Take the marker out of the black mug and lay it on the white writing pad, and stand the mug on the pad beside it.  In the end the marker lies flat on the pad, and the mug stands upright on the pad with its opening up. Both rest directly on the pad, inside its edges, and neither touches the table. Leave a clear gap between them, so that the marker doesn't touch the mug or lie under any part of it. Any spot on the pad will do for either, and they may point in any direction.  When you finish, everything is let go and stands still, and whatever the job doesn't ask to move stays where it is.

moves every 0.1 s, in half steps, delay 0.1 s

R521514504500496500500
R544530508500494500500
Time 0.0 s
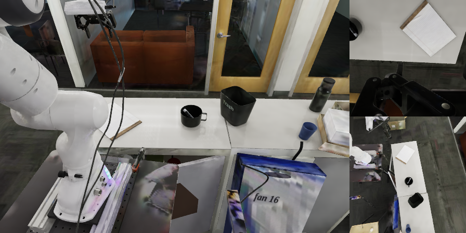C541 R426598485502598520400502501089e420526352

R568544513500488500492
R585554518502486500492
R594558520502484500494
R571542517502488498500
R569542517502486498495
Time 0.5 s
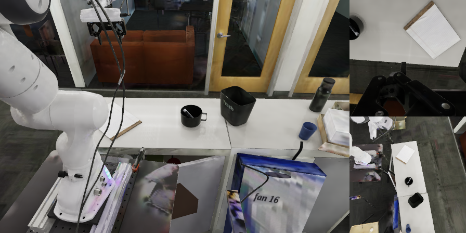C541 R437606486499598519400500496080e422525355

R571542519502484498495
R582548521504482497500
R571540517502484498500
R573544518502484498494
R575546520502482498494
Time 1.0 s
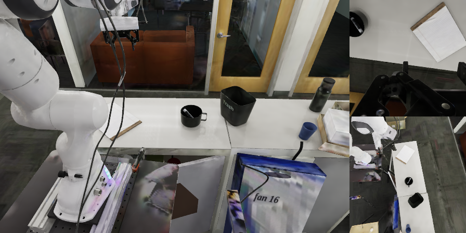C541 R449614488497598519401500488074e424524360

R582550523504482497500
R567540519504486499500
R569540521502484500495
R570542525502482502495
R579544529502480502500
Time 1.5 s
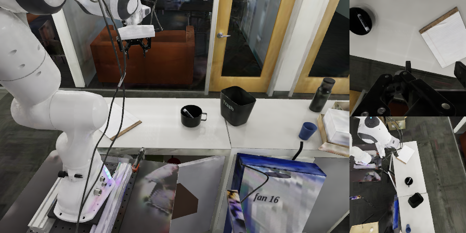C541 R461622489497598519402501479066e427523367

R567536528504486501500
R571538531504486501495
R574540532504484501495
R582546533502480502500
R569536529502484500500
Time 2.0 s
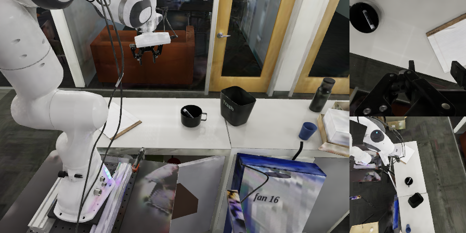C541 R472630490494598519405500470059e430523376

R573540530502484500495
R576542534504482499495
R586548534504480501500
R575538530504484499500
R579542529502484500495
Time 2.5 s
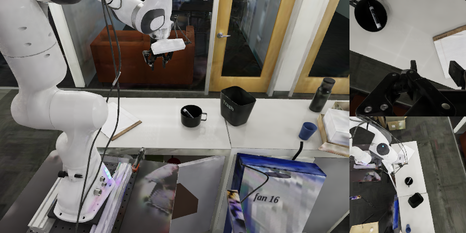C541 R484638492491598519408499461054e433525388

R581544531502484498495
R588548532504482499500
R575540528502484500500
R579542527502484500494
R579544527502482500494
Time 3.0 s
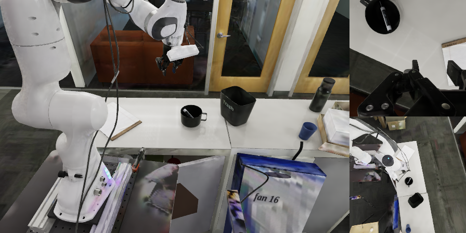C541 R497646495490598518412500453048e436528400

R585548530502480502500
R568540525500484502500
R569546527501484504500
R565552530501482504500
R570558533503480506500
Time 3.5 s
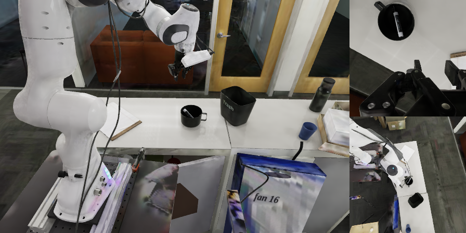C541 R510655497489598517417501444042e441535413

R556546528503484504500
R555554530503484504500
R553560532503484506500
R552560535503482506500
R554572534503482506500
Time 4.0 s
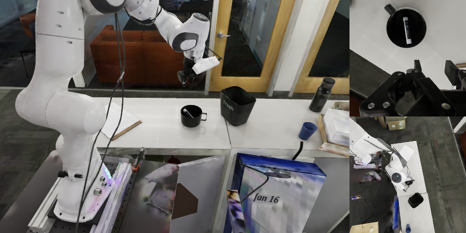C541 R519665499488598516422501438042e447542421

R554580534503482506500
R541568533503484506500
R535574534505484505500
R532576537505484505500
R525578536505484505500
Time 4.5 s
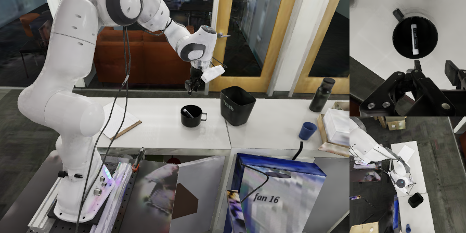C541 R526680501486598514428499430042e455554429

R521576535505486505500
R516556531505490503500
R514546530507492503500
R512536530507492503500
R510532529509492502500
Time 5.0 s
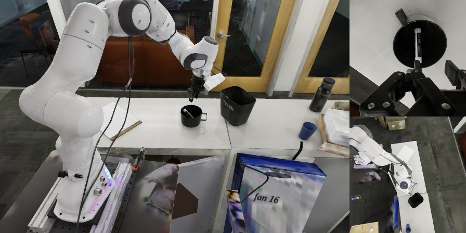C541 R527691503484598512432498426042e460562433

R511530526509494502500
R511526522508496500500
R511522522508496500500
R511520522508498500500
R511518522508498500500
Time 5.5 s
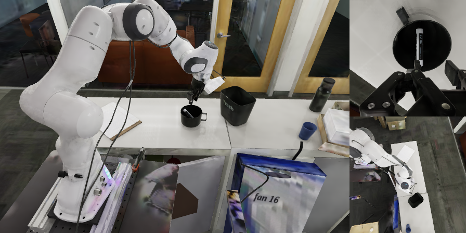C541 R527696504482598512435497424042e461565435

R511520522508498498500
R510516520508498498500
R510510520508500498500
R512506520508500500500
R512502520508500500500
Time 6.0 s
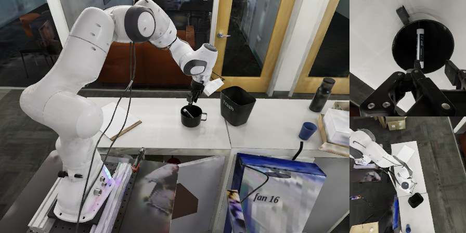C541 R527699505482598512435497424042e462567435

R512500518508500500500
R512500518506500501500
R511500514
R508502511
R503502506
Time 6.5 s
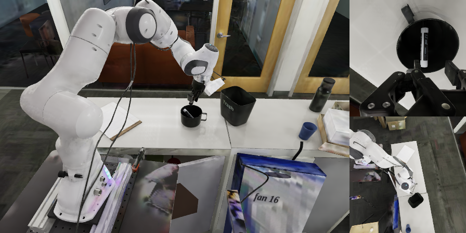C541 R528699507482597514435499424042e463568435

hold
hold
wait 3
R494516501
R490536502
R487562507
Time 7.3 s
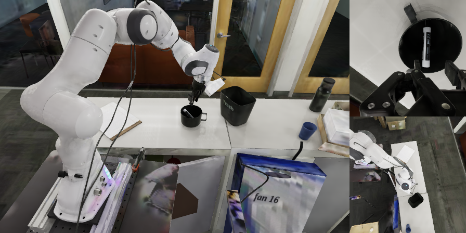C541 R528700507482597515435499424042e464570436

R485584509499500496500
R488592511
R490588512
R496562511
R500548510
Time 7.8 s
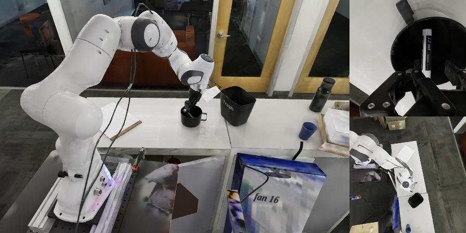C541 R524715508482598514435499424042e464577439

R502536512
R502532512
R502524510
R502522508
R501520506
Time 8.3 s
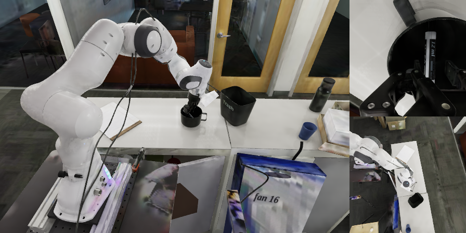C541 R523720509483598514435499424042e465582440

R501520506
R501520506
R501522506
R501522506
R501518506
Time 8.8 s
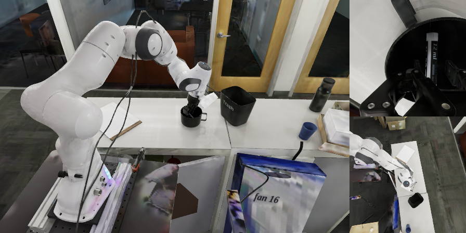C541 R523723510483598514435499424042e466584441

R503512506
R503506506
R505502503
R503500504
R503500504
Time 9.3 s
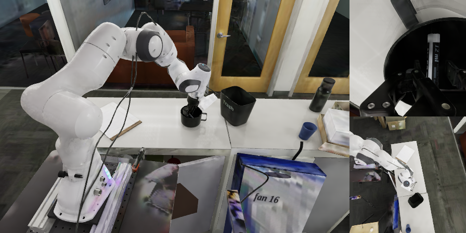C541 R523725510483598514435499424042e466586441

hold
hold
hold
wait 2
R500502500500500500460
R500500500500500500460
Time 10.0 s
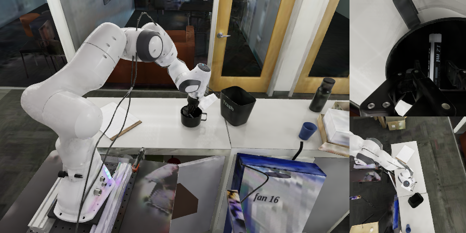C541 R523725510483598514435500424041e466586441

R500500500500500500461
R500500500500500500470
R500500500500500500479
R500500500500500500483
R500500500500500500483
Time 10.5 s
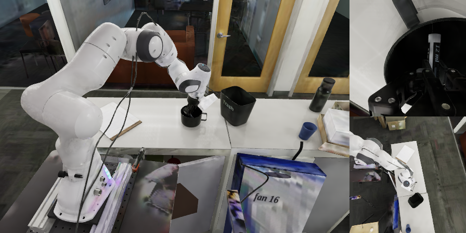C541 R523725510483598514435500424017e466585441

R500500500500500500483
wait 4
R497490496
R496478493
R495460493
R494444491
R492410489
R489384484
R483354477
R475332468492496502490
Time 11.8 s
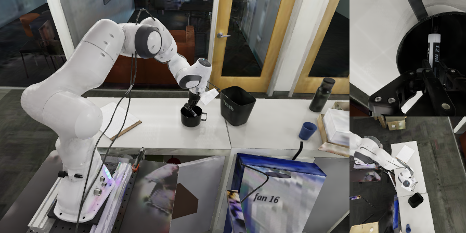C541 R525714514485597518435504424017e465578439

R472368461491496504490
R436382455487492498490
R404400449485490495490
R380436448482488493490
R372460450484488491490
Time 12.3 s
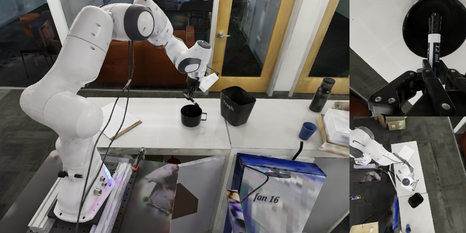C541 R518694514485597517440505420017e458564435

R376482451486490489490
R411492450486494489490
R417498451487494488490
R420498455487492488490
R412500456489492488490
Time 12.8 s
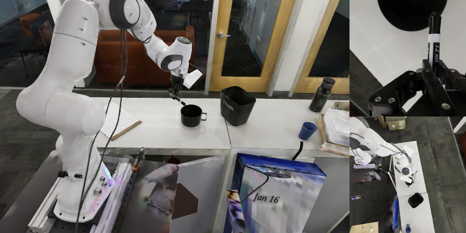C541 R501694512488599512447504415017e449556434

R427496461490494490490
R421496462491494487490
R415496464491492487490
R407498463491490487490
R422494466492492489490
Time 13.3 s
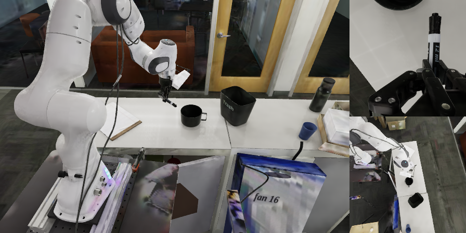C541 R487697511493599509454505412017e442553435

R420494467492492489490
R418494467491492487490
R411498464491490485490
R428494465493494487490
R426496466493492487490
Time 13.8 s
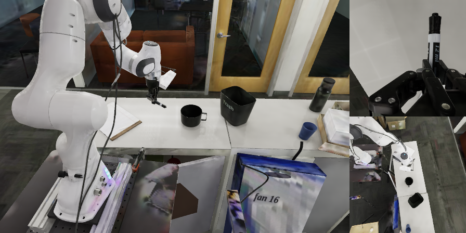C541 R471700510498600506462505408017e434552436

R428496465493492487490
R422498464493490485490
R439494467493492487490
R433494468493492487490
R429496469493492487490
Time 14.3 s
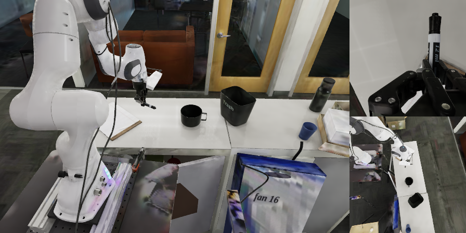C541 R457703509504600504470505405017e425552437

R422498468493490485490
R439498469495494487490
R437500472495492487490
R435504472495492485490
R430506473495490485490
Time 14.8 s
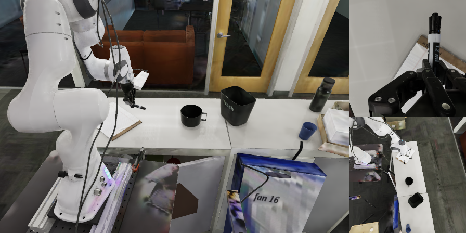C541 R440704508509600502479504402017e415552436

R446506476495494487490
R442510477495494487490
R442512477497492484490
R439514477497492482490
R431522479497490482490
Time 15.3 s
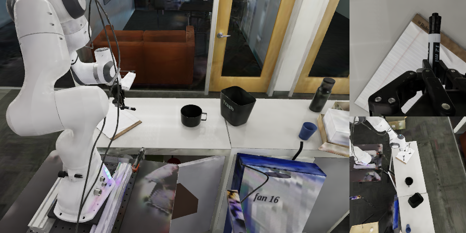C541 R427707507513599501486503401017e406553435

R429530481497490482490
R446530486497492484490
R457544490497494484490
R464556495497494484490
R483544497499496486490
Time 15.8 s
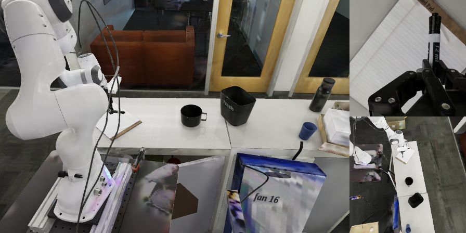C541 R412713504519598500494501400017e395557435

R490552500499496486490
R496554501499496486490
R502542502500498488490
R505542503500498490490
R505540503500500492490
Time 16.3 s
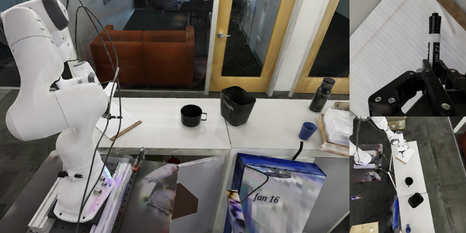C541 R408723503524597499499499400017e389566438

R504536501502500491490
R506532501503502493490
R506526499503502493490
R506522499501502496490
R506518499
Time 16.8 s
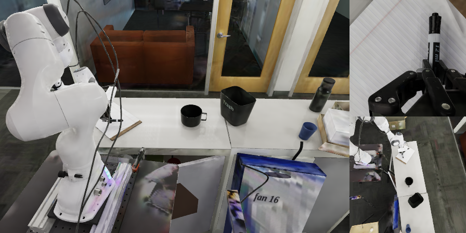C541 R408729504525597499501499400017e387571440

R506516499
R506516499
R508512498501504496490
R508508500501504496490
R508502500501504496490
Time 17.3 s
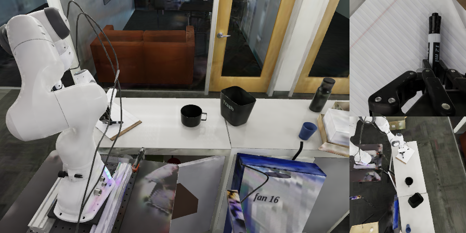C541 R407733504526597499501499400017e386574441

R506500499
R508500498
R507500496
R507500496
R507500496
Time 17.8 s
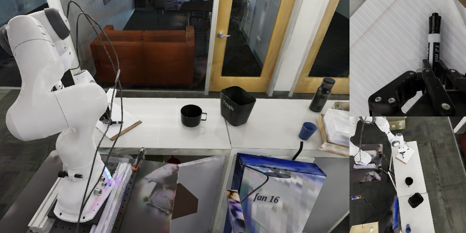C541 R407733504526596500501499400017e386575442

R507500496
R507500496
R507500496500502498523
R507500496500502498524
R507500496500502498523
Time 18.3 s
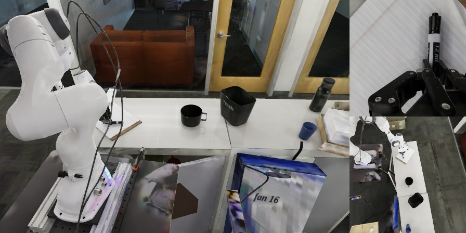C541 R407733504527596500500500400025e386575442

R507498496500502498515
R508498498500502500507
R506496499
R504496499
R502496500
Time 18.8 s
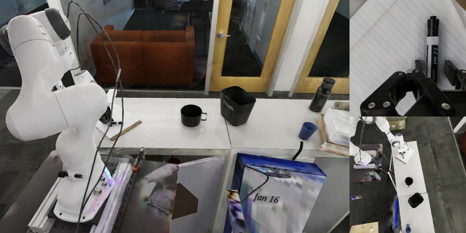C541 R409733504527596499500499400041e387575442

R498496498
R496496499
R496496499
R496496499
R498472498
R498450498
R527424495
R560406486501502504500
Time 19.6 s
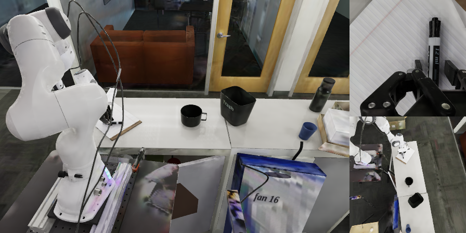C541 R408731505526596500500500400041e388573442

R590414478
R604428471497500507500
R606444471497496507500
R579462476497494507500
R571468478500494508500
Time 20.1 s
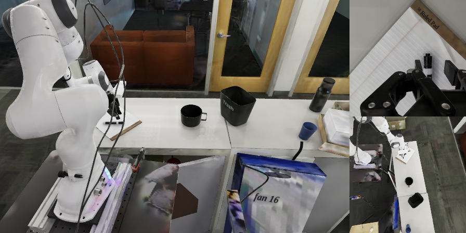C541 R424719504525597500497501400041e397563440

R567470479500494508500
R573466479500494510500
R560470482500494508500
R566468483500494508500
R568466483500494508500
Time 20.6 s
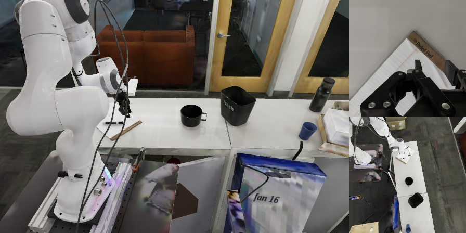C541 R438715502522598500496501400041e409558440

R576464483500492510500
R560470484500492508500
R566468485502494508500
R568468485502494508500
R574466483502494510500
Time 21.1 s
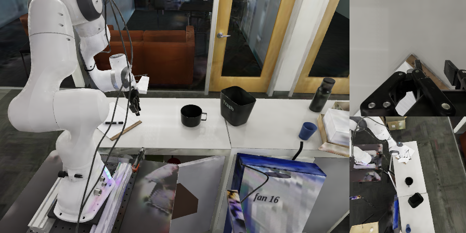C541 R453710501518598501496502400041e420554438

R560472484500494508500
R566472483500494508500
R568472483500492508500
R574472481500492510500
R560476482498494509500
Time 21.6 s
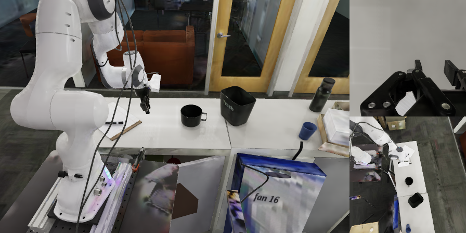C541 R467706500515599503497503400041e431551435

R566478483498494509500
R568482485496494509500
R575484485496494511500
R559488488496494509500
R565490489496494509500
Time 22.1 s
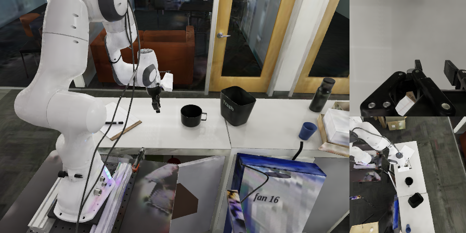C541 R483703497511599504497505400041e443549431

R567492489496494509500
R568494491496494511500
R578500491498494511500
R584504492498496513500
R570510494498496513500
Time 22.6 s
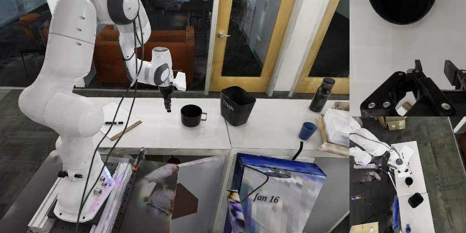C541 R496700495509599505498505400041e451550428

R571516496496496513500
R571520500498496513500
R548522505498496511500
R548522505498496513500
R544522506498496513500
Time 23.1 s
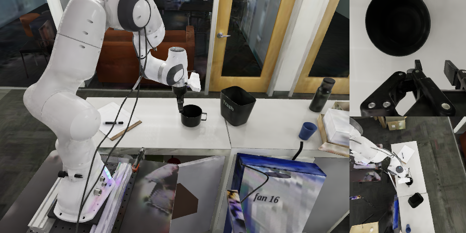C541 R512700493507600505498505400041e460552425

R532520508498496513500
R534518506498496511500
R530518506500496510500
R525518505500496510500
R522518506500496510500
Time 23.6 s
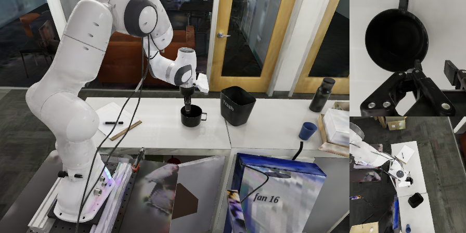C541 R520701492505600504497505400041e465555424

R515516505498496511500
R511516506498496511500
R508516509500496510500
R508516509500494510500
R507516507500494510500
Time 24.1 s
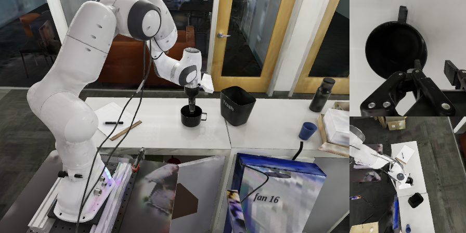C541 R525701492504600504497504400041e467557424

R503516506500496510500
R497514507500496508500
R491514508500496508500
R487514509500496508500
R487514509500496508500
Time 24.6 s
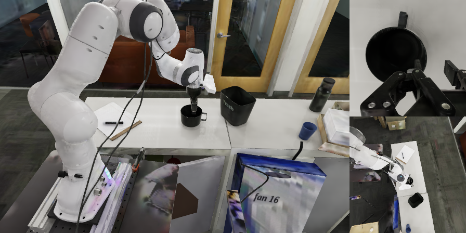C541 R528701492504600505497505400041e469558423

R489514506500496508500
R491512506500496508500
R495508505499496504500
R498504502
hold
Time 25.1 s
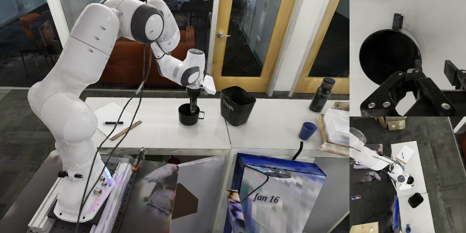C541 R526703492500600504499504400041e469559424

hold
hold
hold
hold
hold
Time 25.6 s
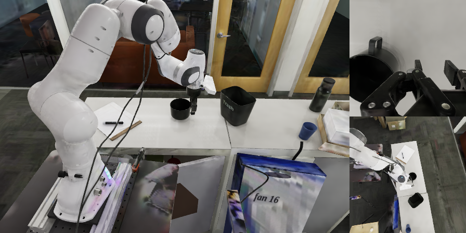C541 R526703493500600504500504400041e469560424

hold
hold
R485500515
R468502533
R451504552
